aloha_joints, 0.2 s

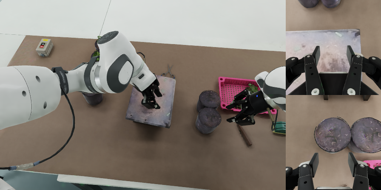R joints -4 -24 4 -150 40 123 -109, 402 -297 140, 5 51 -86, 100 -8 1, 56. L joints -29 -1 -13 -124 -35 134 80, 422 -11 164, -6 -47 -88, -99 10 1, 56. Camera -10 5 864, 54 6 -84, 9 -100 -1
[-0.506, -0.023, -0.232, -2.171, -0.612, 2.341, 1.394, 0.63, -0.069, -0.414, 0.064, -2.619, 0.698, 2.152, -1.898, 0.64]

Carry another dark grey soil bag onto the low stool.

[-0.515, -0.008, -0.241, -2.167, -0.644, 2.377, 1.396, 0.64, -0.076, -0.407, 0.065, -2.655, 0.691, 2.187, -1.912, 0.64]
